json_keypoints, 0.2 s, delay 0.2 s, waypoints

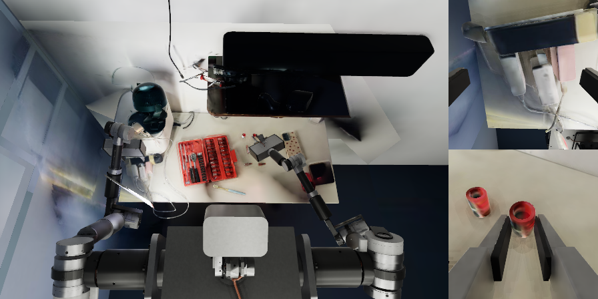R 634 -160 34, 77 36 -53, 46 -88 8, 16. L 473 424 117, 2 1 -100, -1 -100 -1, 82. Camera -21 26 1234, 44 -2 -90, -1 -100 2
{"right": {"points": [542.0, -203.0, 97.1, 625.9, -144.0, 32.1, 642.8, -176.2, 35.0]}, "left": {"points": [470.2, 422.8, 237.3, 472.5, 373.5, 116.6, 473.2, 475.5, 118.0]}}

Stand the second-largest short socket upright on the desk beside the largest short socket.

{"right": {"points": [562.7, -204.1, 95.5, 638.5, -145.3, 21.5, 654.2, -175.1, 21.6]}, "left": {"points": [468.2, 424.5, 235.3, 470.4, 375.2, 114.6, 471.3, 477.2, 116.0]}}
